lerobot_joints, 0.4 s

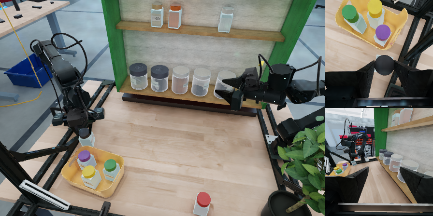R joints 13 44 34 -1 34 6, 33 -161 300, 38 91 -16, 92 -38 1, 73. L joints -41 49 36 -60 7 26, -125 354 119, -28 -13 -95, -36 93 -2, 43. Camera -593 -34 717, 74 11 -66, 16 -99 1
{"right_j1.pos": 12.5, "right_j2.pos": 44.3, "right_j3.pos": 34.3, "right_j4.pos": -1.4, "right_j5.pos": 34.0, "right_j6.pos": 6.0, "right_grip.pos": 92, "left_j1.pos": -41.0, "left_j2.pos": 48.5, "left_j3.pos": 35.5, "left_j4.pos": -60.1, "left_j5.pos": 7.4, "left_j6.pos": 26.3, "left_grip.pos": 54}

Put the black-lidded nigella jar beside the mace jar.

{"right_j1.pos": 18.5, "right_j2.pos": 61.0, "right_j3.pos": 29.2, "right_j4.pos": 21.0, "right_j5.pos": 43.3, "right_j6.pos": 7.2, "right_grip.pos": 93, "left_j1.pos": -22.0, "left_j2.pos": 63.9, "left_j3.pos": 55.3, "left_j4.pos": -72.9, "left_j5.pos": 6.2, "left_j6.pos": 42.6, "left_grip.pos": 33}
